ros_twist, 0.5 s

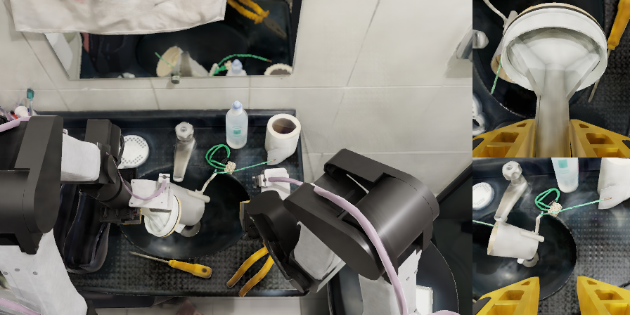R 272 -48 186, 69 26 -67, 16 -97 -20, 27. L 282 196 157, 8 -20 -98, -100 0 -8, 23. Camera -47 -2 1027, 45 0 -89, -1 -100 0

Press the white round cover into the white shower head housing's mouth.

right_twist: {linear: {x: 0.013, y: 0.110, z: -0.092}, angular: {x: 0.12, y: -0.19, z: -0.15}}
right_gripper: {position: 0.026}
left_twist: {linear: {x: 0.001, y: 0.041, z: -0.038}, angular: {x: -0.10, y: 0.04, z: 0.16}}
left_gripper: {position: 0.000}
